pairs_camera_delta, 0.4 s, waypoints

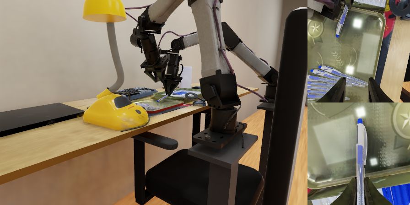R 76 -48 999, -16 99 4, -60 -13 79, 8. L 23 -98 844, 26 77 58, 87 8 -49, 27. Camera 198, 0 -98 -20

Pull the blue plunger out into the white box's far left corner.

R: position x=+9 y=-32 z=-6 rotation rx=-7.6 ry=-8.3 rz=+4.9 grip=-8 | L: position x=+7 y=-2 z=+12 rotation rx=+0.0 ry=+0.1 rz=+0.1 grip=-1
